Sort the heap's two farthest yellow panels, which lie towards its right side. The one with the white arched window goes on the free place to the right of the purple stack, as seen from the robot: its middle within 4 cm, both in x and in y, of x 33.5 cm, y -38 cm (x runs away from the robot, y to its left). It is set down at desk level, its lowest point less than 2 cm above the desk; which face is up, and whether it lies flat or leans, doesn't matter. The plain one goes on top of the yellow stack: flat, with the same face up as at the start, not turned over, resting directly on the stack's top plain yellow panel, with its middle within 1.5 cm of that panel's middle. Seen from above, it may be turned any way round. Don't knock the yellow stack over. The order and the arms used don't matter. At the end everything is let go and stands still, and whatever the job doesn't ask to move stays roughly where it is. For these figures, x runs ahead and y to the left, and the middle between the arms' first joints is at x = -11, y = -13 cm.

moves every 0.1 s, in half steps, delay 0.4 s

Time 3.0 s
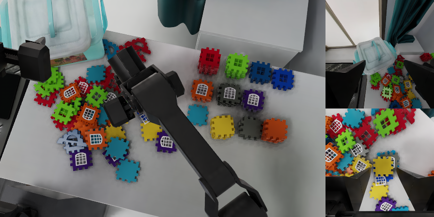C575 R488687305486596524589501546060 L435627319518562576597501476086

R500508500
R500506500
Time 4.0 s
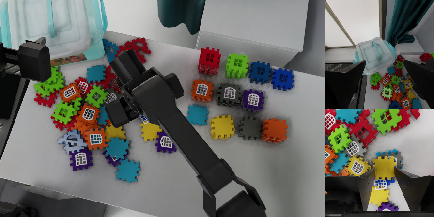C575 R488691305487596524589501546039 L435627319518562576597501476086

R499482502
R501472498
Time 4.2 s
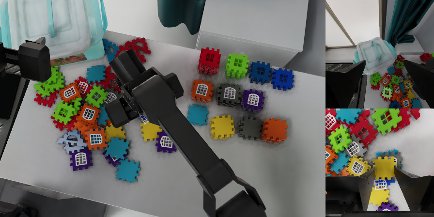C575 R488691305486596524589501546039 L435627319518562576597501476086

R504472493
R504470493
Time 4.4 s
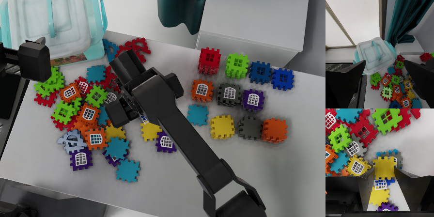C575 R488691305486596523589501546039 L435627319518562576597501476086

R502470492
R504474493
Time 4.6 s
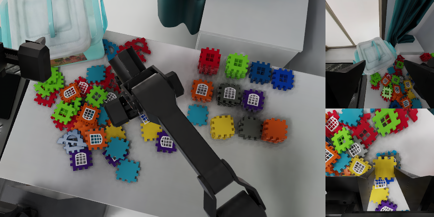C575 R488689305486596524589501546039 L435627319518562576597501476086

R501484496
R500496500
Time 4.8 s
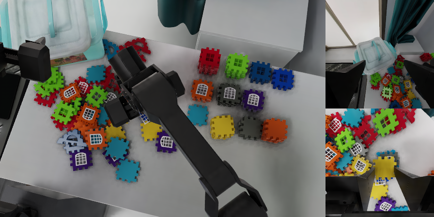C575 R489687304487596523589501546039 L435627319518562576597501476086

hold
hold
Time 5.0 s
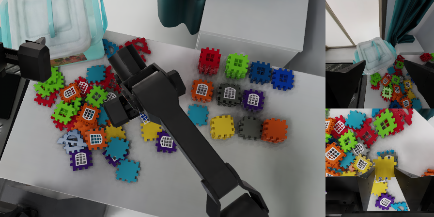C575 R489683304486596523589501546039 L435627319518562576597501476086

hold
hold
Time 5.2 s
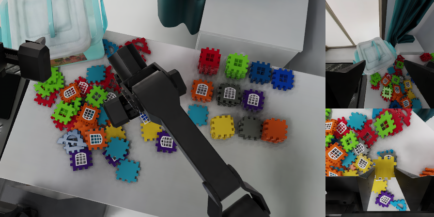C575 R489682303486596524589501546039 L435627319518562576597501476086

R505498497500504500490
R519492493498514499490
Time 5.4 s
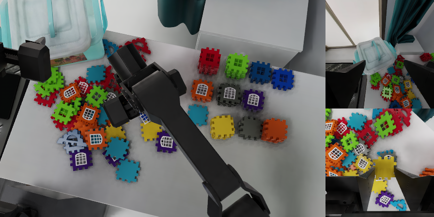C575 R489682303486596524589501546039 L435627319518562576597501476086

R540484485498526499490
R561478476496540501490
R576480468496550501490
R585478458498556501490
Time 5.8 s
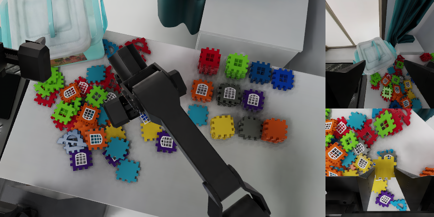C575 R490682303487596523589501545039 L435627319518562576597501476086

R592480450498558501490
R592486442498560501490
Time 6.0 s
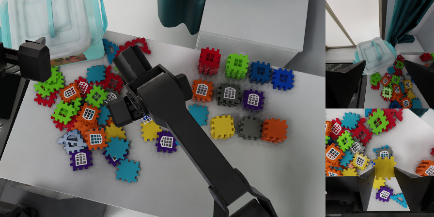C575 R494680301490597524594502535039 L435627319518562576597501476086

R591492439500558500490
R582496441500552500490
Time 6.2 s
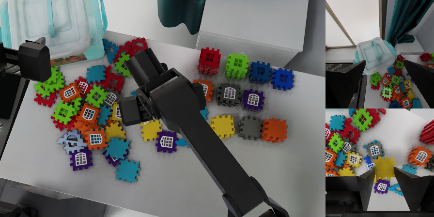C575 R502678298494597524598502517039 L435627319518562576597501476086

R568500447502544501490
R552502457502534501490
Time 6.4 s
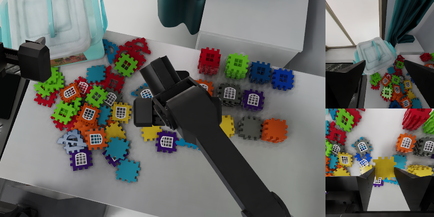C575 R512675292499597524600502497039 L435627319518562576597501476086

R533502474502522501490
R512500489500508500490
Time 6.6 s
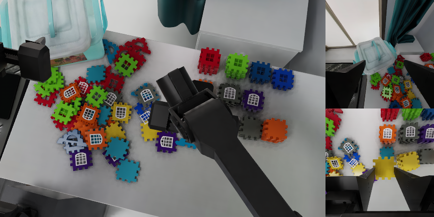C575 R520674286504597523597502477039 L435627319518562576597501476086

R502498499
hold
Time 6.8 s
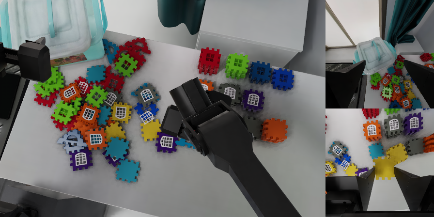C575 R527674281507597523593502463039 L435627319518562576597501476086

hold
hold
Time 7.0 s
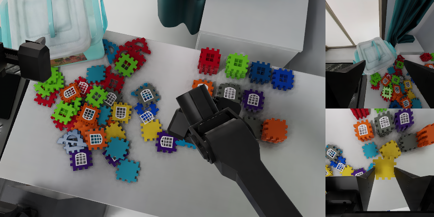C575 R530675279509597523590502457039 L435627319518562576597501476086

hold
R508504509
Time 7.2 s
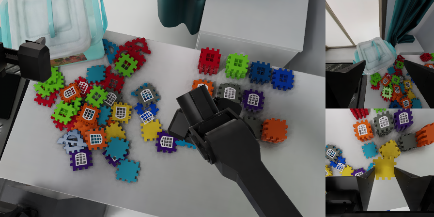C575 R530674279509597523590502457039 L435627319518562576597501476086

R516508515502500501490
R522512519
R520512516502500499490
R520512516
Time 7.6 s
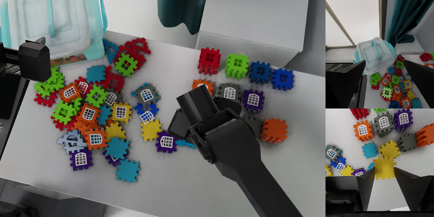C575 R530674279509597523590502457039 L435627319518562576597501476086

R518512516
R514508510
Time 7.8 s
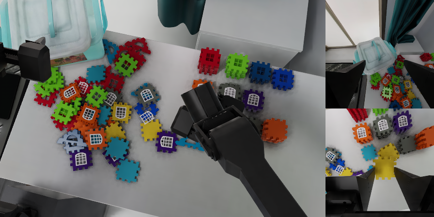C575 R532675281509597524590502457039 L435627319518562576597501476086

R510508509
R510508509
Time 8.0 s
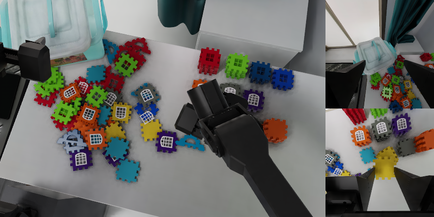C575 R534676283509597525590502457039 L435627319518562576597501476086

R513510512
R510510507
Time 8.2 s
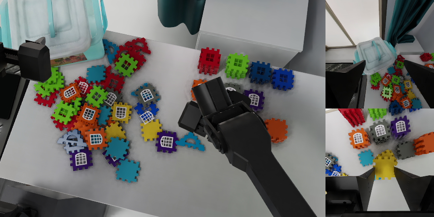C575 R536677284510596525590502457039 L435627319518562576597501476086

R505510506
R503512503
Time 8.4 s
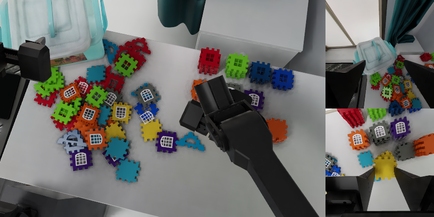C575 R537678285509596525590502457039 L435627319518562576597501476086

R504512501
R501508498
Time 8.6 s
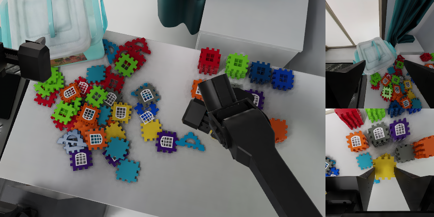C575 R538679286509596525590502457039 L435627319518562576597501476086

R501508498
R500506500
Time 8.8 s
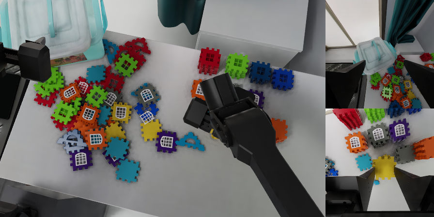C575 R538680287509596525590502457039 L435627319518562576597501476086

R500504500
R500502500500500500521
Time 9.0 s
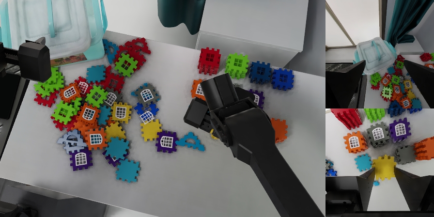C575 R539681287509596525590502457039 L435627319518562576597501476086

R501502498500500500521
R499502498499500502520
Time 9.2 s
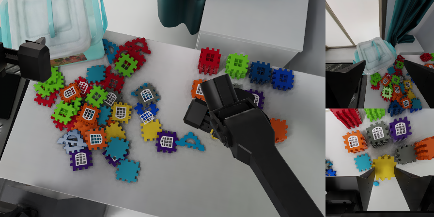C575 R539681287509596525590502457039 L435627319518562576597501476086

hold
hold
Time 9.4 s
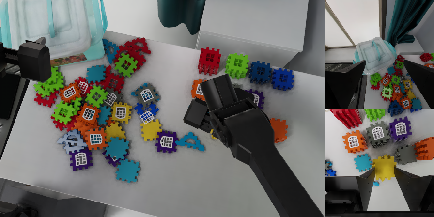C575 R539681287509596525590502457039 L435627319518562576597501476086

hold
hold
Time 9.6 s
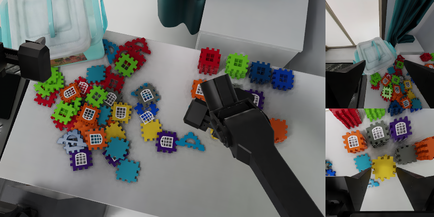C575 R539682287509596525590502457059 L435627319518562576597501476086

hold
R500488500
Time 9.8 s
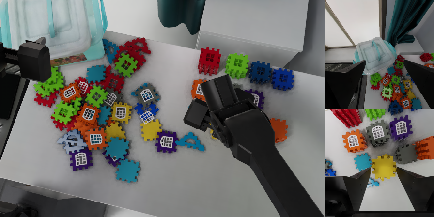C575 R538682287509597524590503457060 L435627319518562576597501476086

R500476500
R499468502
R499476502
R500490500
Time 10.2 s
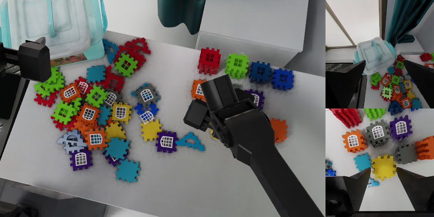C575 R539681287509597524590503457060 L435627319518562576597501476086

hold
hold
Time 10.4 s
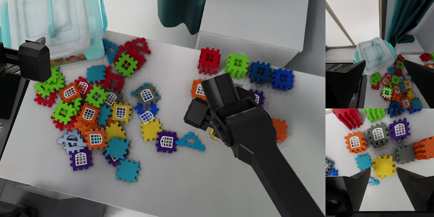C575 R538679287509597524590503457060 L435627319518562576597501476086

hold
R498500501500498500500
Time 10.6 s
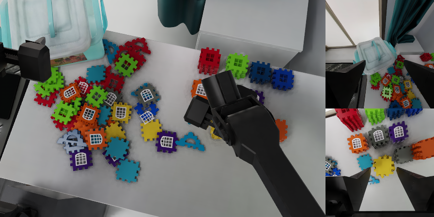C575 R538677287509597525590503457060 L435627319518562576597501476086

R490500505500492500500
R480500511499482498500
R471502512497472497500
R462502516496464499500
R455502520498458499500
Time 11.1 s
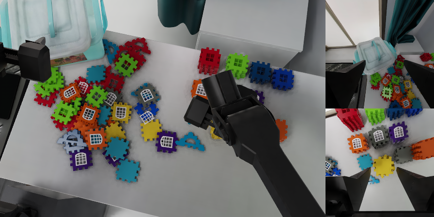C575 R538677287509597525591503458060 L435627319518562576597501476086

R448502522498452499500
R441504522497446497500
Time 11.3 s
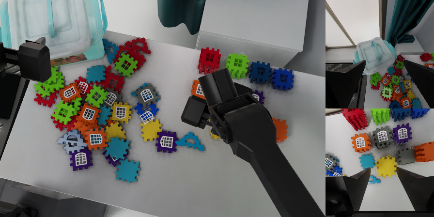C575 R536677288508597525593502465060 L435627319518562576597501476086

R435504523499440498500
R429506521501436498500
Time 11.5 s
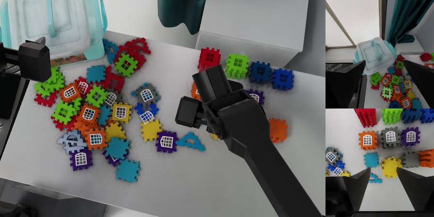C575 R532677290504597524597501477060 L435627319518562576597501476086

R428508518501434498500
R425508515501434496500
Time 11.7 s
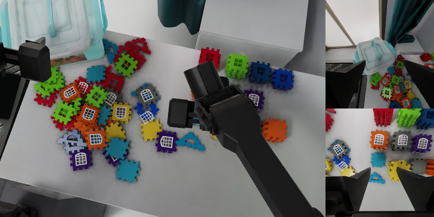C575 R527677292500597524600501494060 L435627319518562576597501476086

R425508515503432497500
R424510511504432499500
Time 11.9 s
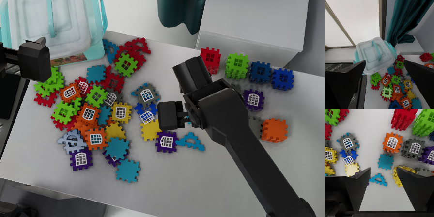C575 R520678294496597523599501516060 L435627319518562576597501476086

R425512507506434500500
R428512504506436500500
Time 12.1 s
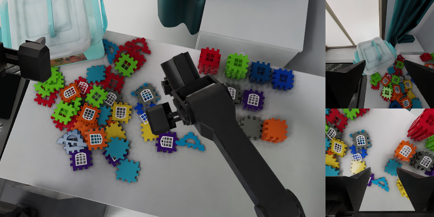C575 R513678296491597522592500538060 L435627319518562576597501476086

R430512503506438500500
R435512500508442500500
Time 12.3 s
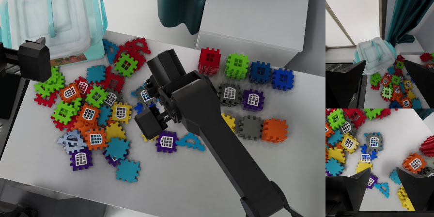C575 R505679297486597520581499559060 L435627319518562576597501476086

R442512498508448500500
R447512495506454502500
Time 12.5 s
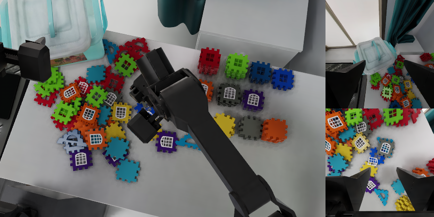C575 R498681298481597518565498576060 L435627319518562576597501476086

R456510495506462502500
R464508496506468502500
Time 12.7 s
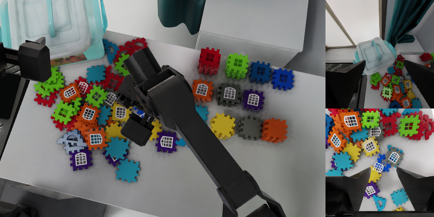C575 R491682298477596516547497588060 L435627319518562576597501476086

R476506497504476501500
R485504500502486501500
